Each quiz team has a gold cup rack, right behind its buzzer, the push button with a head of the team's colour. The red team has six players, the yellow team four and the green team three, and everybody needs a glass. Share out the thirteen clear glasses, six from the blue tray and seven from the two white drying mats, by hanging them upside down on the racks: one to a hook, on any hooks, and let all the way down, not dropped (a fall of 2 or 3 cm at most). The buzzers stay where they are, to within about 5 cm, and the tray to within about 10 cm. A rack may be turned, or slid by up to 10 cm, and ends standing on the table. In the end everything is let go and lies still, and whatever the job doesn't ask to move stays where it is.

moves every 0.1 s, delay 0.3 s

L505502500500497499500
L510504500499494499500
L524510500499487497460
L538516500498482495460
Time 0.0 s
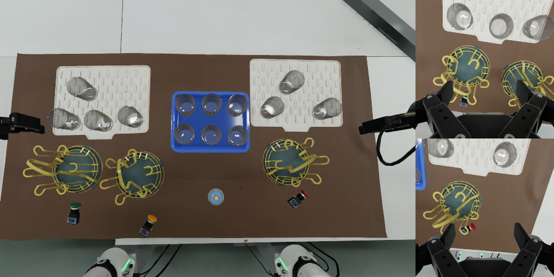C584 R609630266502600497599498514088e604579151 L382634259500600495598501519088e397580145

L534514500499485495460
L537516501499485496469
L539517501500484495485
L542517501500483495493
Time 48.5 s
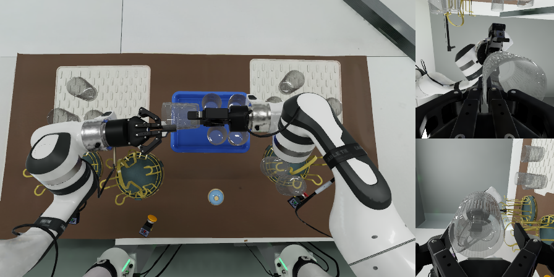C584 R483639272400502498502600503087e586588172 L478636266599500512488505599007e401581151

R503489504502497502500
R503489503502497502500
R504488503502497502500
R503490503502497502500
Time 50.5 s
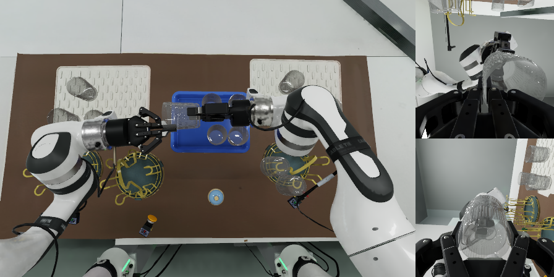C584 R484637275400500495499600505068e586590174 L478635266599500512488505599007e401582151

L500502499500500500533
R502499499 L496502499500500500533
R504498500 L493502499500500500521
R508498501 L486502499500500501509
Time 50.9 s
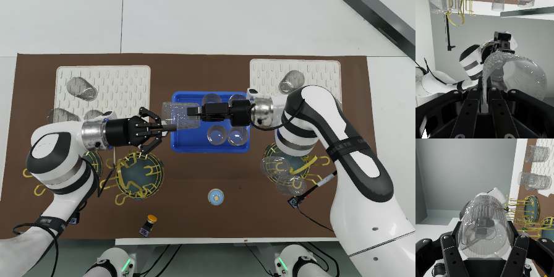C584 R484637275400500495500600505068e586590174 L478635266599500512488506599013e401582151

R512498501 L480503499
R519498498501500498490 L473506498500500504500
R525498494501499495490 L467508498500500507500
R534497486503497490490 L461513498499500513500
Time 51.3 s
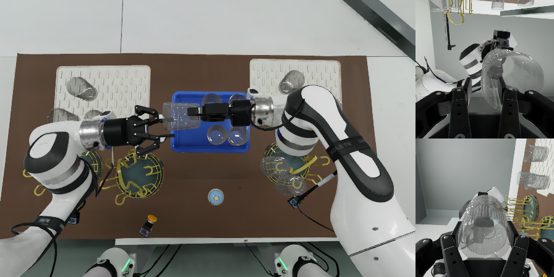C584 R484637275400500495500600505068e586590174 L477635266599500512488505599040e401582151

R541495479505495485490 L456516498499500518500
R534491480504496489490 L466511497500500515500
R536491476504496488490 L467513499500499516500
R539495471505496486490 L467518500500499519500
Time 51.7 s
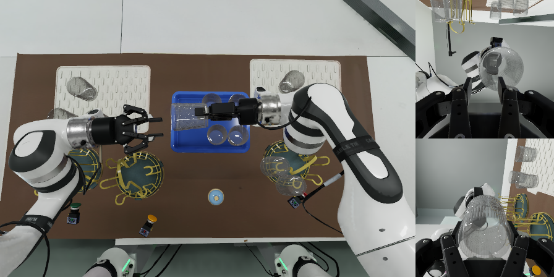C584 R489640275400507494507600506068e588589174 L469638267599505511488505599040e400582151

R536499472504496487490 L471519501500499518500
R539498471505496486490 L468520503500498519500
R542499470505495485490 L465522503501498521500
R535498473504496488490 L471519502501498517500
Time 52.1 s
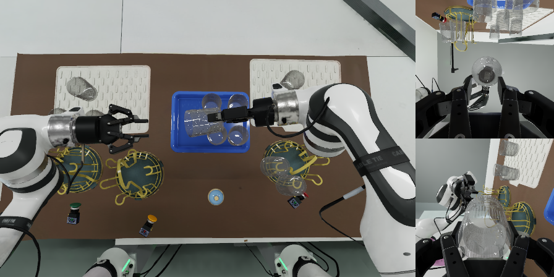C584 R499639272404524489523596513068e592586169 L458642266597522510489504599040e398581149

R537497473504496487490 L468519502501499518500
R540499472505495485490 L465522502501499521500
R533499475504495488490 L471518502501499518500
R535498475504495487490 L469518503501499518500
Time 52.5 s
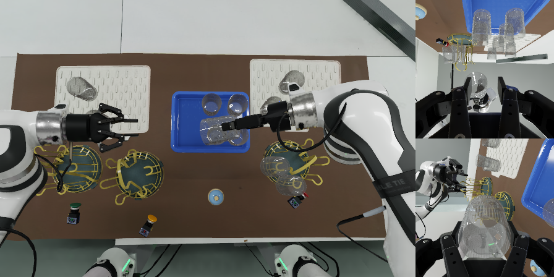C584 R512641266411544487540589521068e595582162 L447649267591541509489502599040e397581149

R538499475504494485490 L466521503501499520500
R532499478503495488490 L471518502501499517500
R534498479504495487490 L469519503501499518500
R538499480505495485490 L465521504501499520500
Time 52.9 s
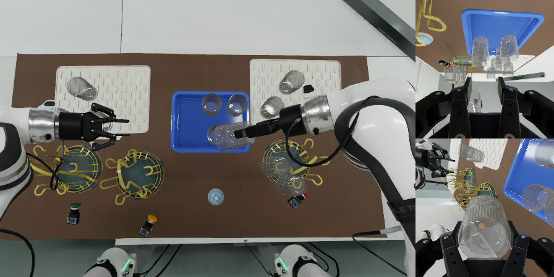C584 R522642262421559486554579529068e598580157 L438656268581557508490500599040e397581149

R531499482504495488490 L472517503501499517500
R532498483504495487490 L470518504501499517500
R536499484504494485490 L466522504501500520500
R530499486503495488490 L472519504501500517500
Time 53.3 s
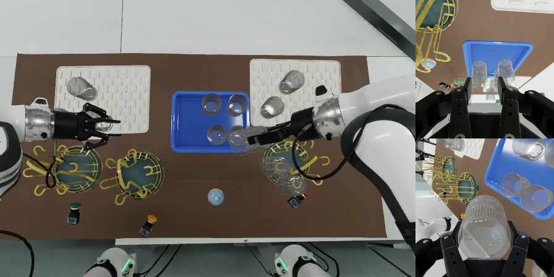C584 R533643260433573486565566536068e600579153 L428662269569572508490499599040e397581149

R531498488503495486490 L470520506502500518500
R535499491504494484490 L467523507502500520500
R528498492503495487490 L474520506502500516500
R529497493504494486490 L474523506501500517500
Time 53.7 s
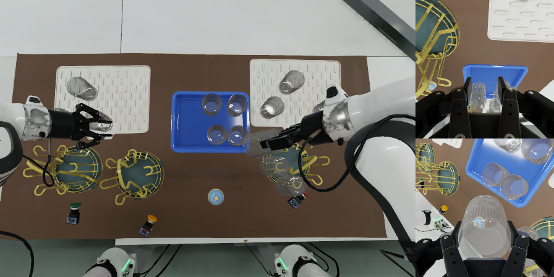C584 R543645258447584488573553542068e601578150 L419667269555583507491498600040e397581149

R533497495504493484490 L470526506501501519500
R527497494503494487490 L476523505501500516500
R526497495503495487490 L477522505501501516500
R525497495503495487490 L478521504501501516500
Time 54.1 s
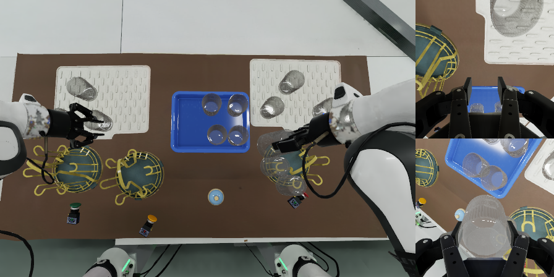C584 R554646258463592491579537549068e602578148 L409673270539592507491496600040e397581149

R524498495503495487490 L479520503501501516500
R516497495502496491490 L487515502502501512500
R514497495502496492490 L490514502502501511500
R513497495502496492490 L491513501502501510500
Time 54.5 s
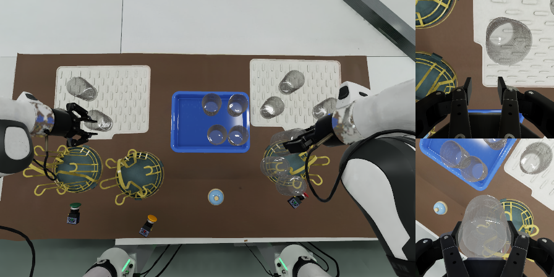C584 R562646260476597494581523553068e602578147 L401678271525597506492496600040e397582151

R512497495502496492490 L492513500502501510500
R510497495502497493490 L494512499501501509500
R509498495502497494490 L495512499501501508500
R507498495501497496490 L498510499501501506500
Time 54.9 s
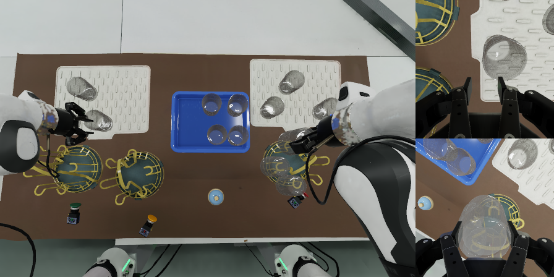C584 R567647260488599496581512557068e602578146 L395681272512599506493495600040e397582153

R507498495501497496490 L498510499502502506500
R508499495501497495490 L497510499502502507500
R507499495501497496490 L498509499502502506500
R504499494501498498490 L501508498502501504500
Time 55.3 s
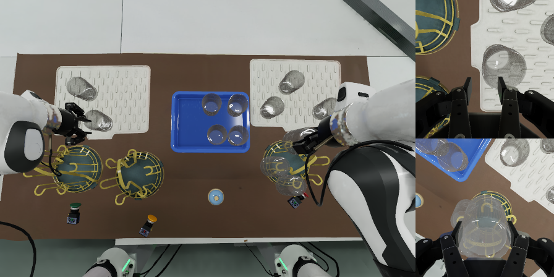C584 R570647261495600498581505559068e601578146 L393683272506600505493495600040e397582153

R502499494 L503507498502501503500
R501499494 L504506498
R501499494 L504506498
R501499494 L504506498
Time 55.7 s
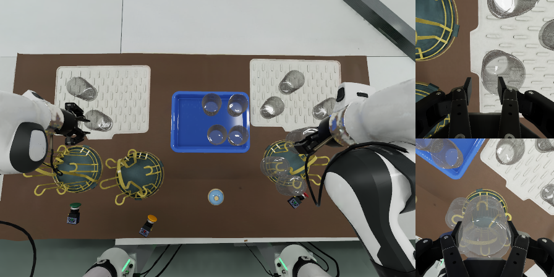C584 R572647261499600499580501560068e601578146 L391684272501600506494494600040e398582154

R501499494 L504505497
R501500494 L502503497
R501501494 L500500498
R501502496 L498498498
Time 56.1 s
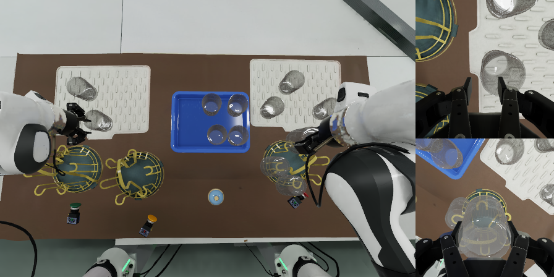C584 R572646261499600500580501560068e601577146 L391685273500600507494493600040e398582154

R500502498 L498496498
L498496498
R500501502 L499497498
R500500503 L499498498
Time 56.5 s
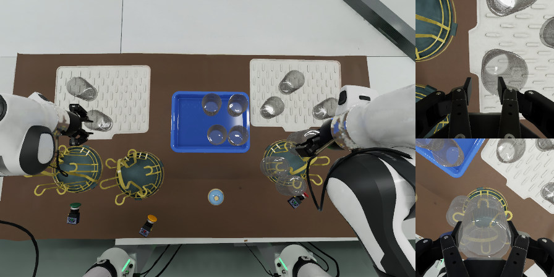C584 R572646259499600499580501560068e602577144 L392686272499600507495493600040e398582154

R500500502
R500500502
hold
hold
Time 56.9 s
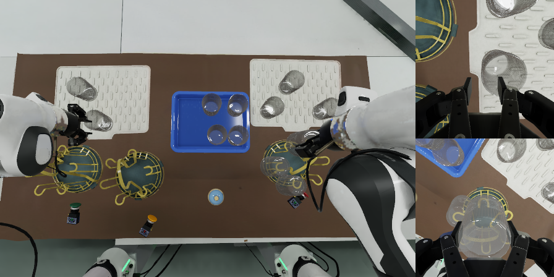C584 R572646259499600499580501560068e602577144 L391685272499600508494492600040e398582153

hold
R500505501 L500506500
R500510501 L500511500
R500520501 L500521500
R500527501 L500529502
R500532500 L500532504
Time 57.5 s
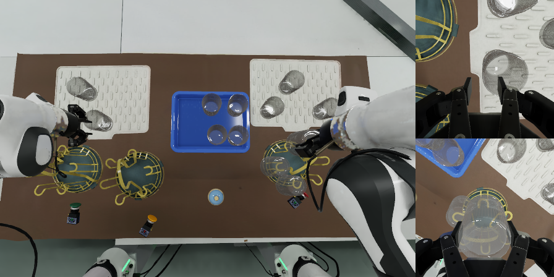C584 R572647259499600500579501561068e602577144 L392686272499600507494493600040e398582153

R500534500 L500533506
R500533500 L500528508
R500532501 L500522508
R500532502 L500514508
